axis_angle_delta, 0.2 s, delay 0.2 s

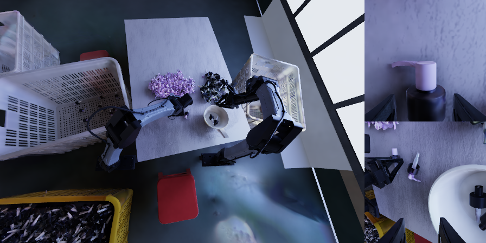R 310 -293 167, 7 67 -74, 2 -74 -67, 31. L 317 -39 20, 28 -2 -96, 3 -100 3, 51. Camera 31 -11 745, 29 -10 -95, -3 -100 9

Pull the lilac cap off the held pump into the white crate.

right position: 0.2 0.1 0.4; rotation: 0.01 -0.91 0.42 1.2; gripper: 3.2
left position: 0.2 -0.1 -0.2; rotation: -0.19 -0.49 0.85 0.6; gripper: 0.0
